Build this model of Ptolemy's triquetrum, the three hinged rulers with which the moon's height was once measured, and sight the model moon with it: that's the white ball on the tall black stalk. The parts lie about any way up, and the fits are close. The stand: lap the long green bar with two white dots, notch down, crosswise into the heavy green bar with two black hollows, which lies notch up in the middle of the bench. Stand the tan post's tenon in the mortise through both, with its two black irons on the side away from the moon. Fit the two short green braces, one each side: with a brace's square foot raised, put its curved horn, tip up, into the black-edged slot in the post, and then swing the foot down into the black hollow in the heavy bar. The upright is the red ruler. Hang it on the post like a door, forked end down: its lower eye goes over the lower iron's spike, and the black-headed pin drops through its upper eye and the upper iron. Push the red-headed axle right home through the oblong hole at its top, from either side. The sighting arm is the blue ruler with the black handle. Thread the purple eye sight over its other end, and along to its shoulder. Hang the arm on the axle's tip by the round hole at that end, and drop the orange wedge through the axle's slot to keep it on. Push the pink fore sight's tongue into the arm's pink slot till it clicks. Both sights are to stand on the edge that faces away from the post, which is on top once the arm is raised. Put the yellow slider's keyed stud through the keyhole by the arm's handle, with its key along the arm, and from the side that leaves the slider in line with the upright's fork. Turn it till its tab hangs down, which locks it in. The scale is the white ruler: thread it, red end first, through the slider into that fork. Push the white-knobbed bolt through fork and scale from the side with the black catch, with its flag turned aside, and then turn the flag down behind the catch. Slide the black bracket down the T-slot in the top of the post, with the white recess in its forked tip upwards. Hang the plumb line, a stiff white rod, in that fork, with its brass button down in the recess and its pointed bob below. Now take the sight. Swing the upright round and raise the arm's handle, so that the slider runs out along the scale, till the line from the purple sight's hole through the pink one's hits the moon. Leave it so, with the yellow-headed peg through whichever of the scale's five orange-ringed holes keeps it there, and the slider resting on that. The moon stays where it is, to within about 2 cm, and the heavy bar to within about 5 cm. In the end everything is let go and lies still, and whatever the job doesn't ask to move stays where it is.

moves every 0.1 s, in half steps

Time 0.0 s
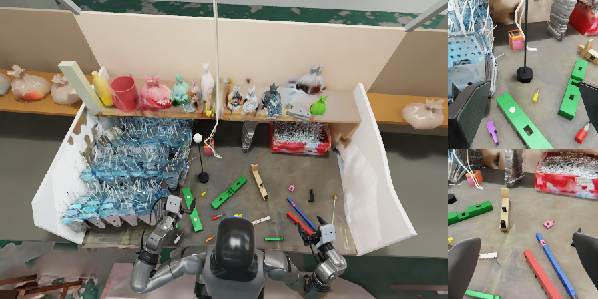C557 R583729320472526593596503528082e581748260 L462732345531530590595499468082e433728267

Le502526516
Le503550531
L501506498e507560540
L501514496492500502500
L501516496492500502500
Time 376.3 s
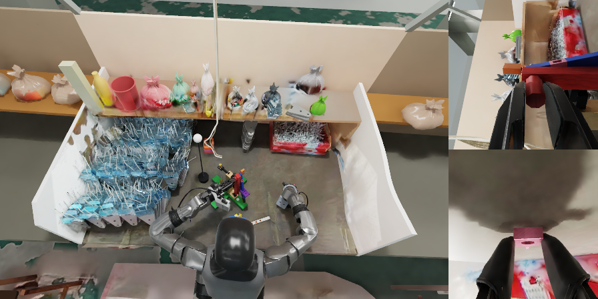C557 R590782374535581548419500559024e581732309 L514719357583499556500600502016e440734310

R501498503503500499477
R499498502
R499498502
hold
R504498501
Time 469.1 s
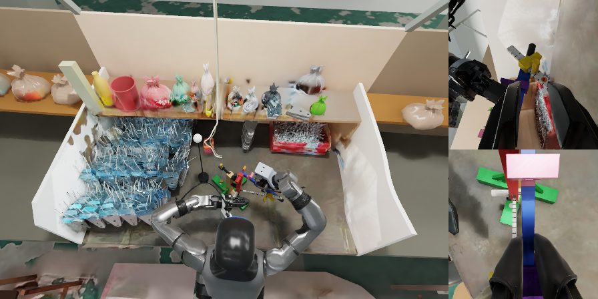C557 R537726355452583528548498588010e577698309 L528731338599512505488599505025e443722318

R498504499 L498504496
L497504498
L496504499
L497504501
L497504501
L497506501
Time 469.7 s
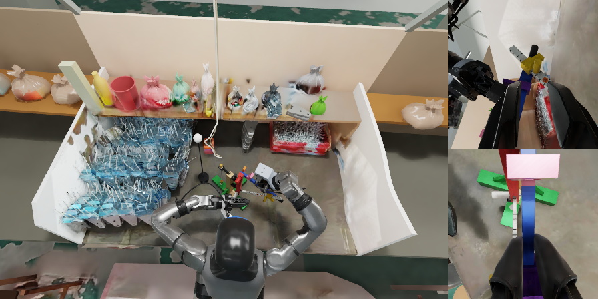C557 R537727354451582529548498588010e578698308 L528731337599512504488599505025e443722318

L497506501
L497506501
L497506501
L497506501
hold
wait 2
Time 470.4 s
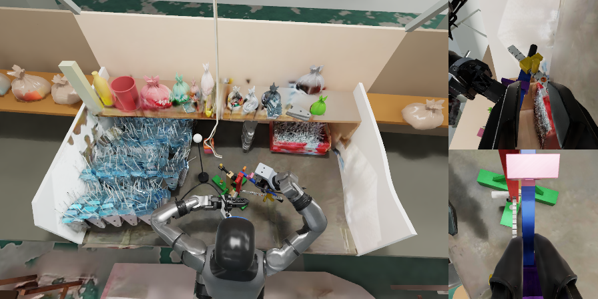C557 R537727354451582529548498588010e578698308 L528731338599512504488599504025e443722318

hold
R500500500498500499522
R500500500500500500522
R500500500500500500516
hold
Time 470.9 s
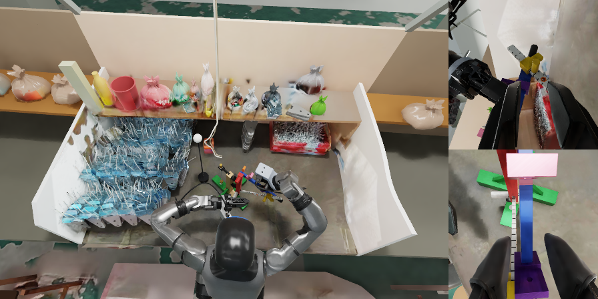C557 R537726355451582529548498588030e578698308 L528732338599512505488599504025e443722318

hold
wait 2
R502494497
R509488494
R518474491
R528466490
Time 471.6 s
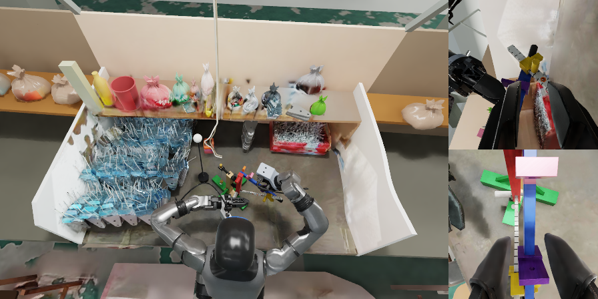C557 R538723353450581529547498588031e579697306 L528732338599512504488599504025e443722318

R530468491
R532478492
R541486489
R552486486
R555486486
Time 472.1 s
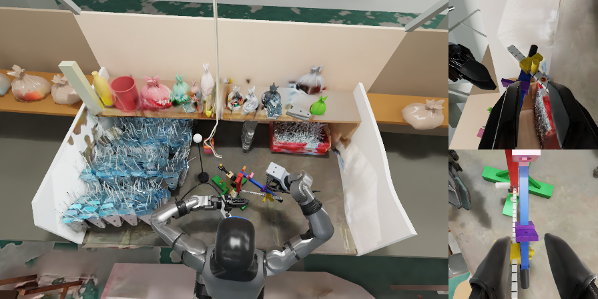C557 R546717350449581530548498588031e581695301 L528732337599512504488599504025e443722318

R551488488
R539492492
R529496495
R516500498
R509502501e497490493
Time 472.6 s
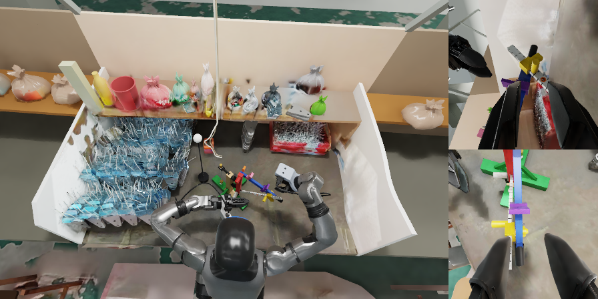C557 R553715348450581530548497588031e583695298 L528732337599512504488599504025e443722318

R503504502e496490495
R503506499
R504510501494502498500
R503506502
R503504502
